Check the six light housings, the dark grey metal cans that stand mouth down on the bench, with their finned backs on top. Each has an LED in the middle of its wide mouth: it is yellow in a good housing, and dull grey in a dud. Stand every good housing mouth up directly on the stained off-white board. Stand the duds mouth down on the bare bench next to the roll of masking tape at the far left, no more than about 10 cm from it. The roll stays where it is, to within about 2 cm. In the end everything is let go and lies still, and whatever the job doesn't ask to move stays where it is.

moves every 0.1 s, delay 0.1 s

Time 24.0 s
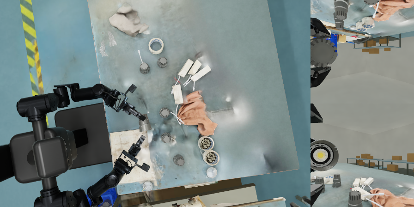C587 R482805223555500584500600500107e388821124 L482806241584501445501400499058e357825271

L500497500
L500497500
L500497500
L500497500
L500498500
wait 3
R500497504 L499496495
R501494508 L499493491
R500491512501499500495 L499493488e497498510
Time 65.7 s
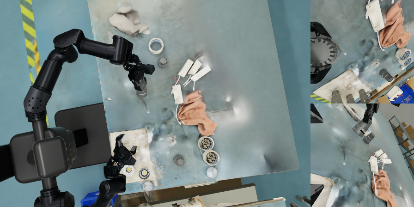C587 R461821217539553575555552435106e401810106 L476822286528572436458449425049e386769326

R519480520514506508500 L501479472483492504490
R519481519514506508500 L501480473483492504490
R516484517515505508500 L501482476483492504490
R516484516515505508500 L501484478483491503490
R514486515514505509500 L500485479483491504490
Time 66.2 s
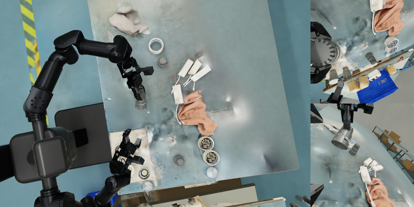C587 R470812227540538584541574447106e403815117 L476812271534552422472426438049e384773325

R513487514514505509500 L499487480483492504490
R513488512515505508500 L500488483483492504490
R511490511515505509500 L499489484483492504490
R509493509514505510500 L499490487484492504490
R508493508514505509500 L499491487484492504490
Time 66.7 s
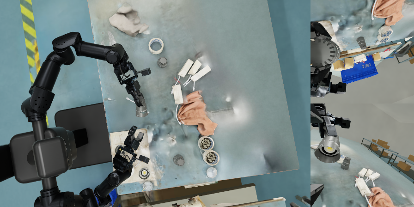C587 R476805233542522588524591466106e400820126 L476805261544530415486409460049e378778325

R507495507514505509500 L499493490483492505490
R506496506514505509500e491504507 L499494491483492505490
R505498504515505509500e492502502 L499495493483491504490
R501501505514504509500 L499494494483492504490
R500503503511503508500 L498497496486494504490e490502501
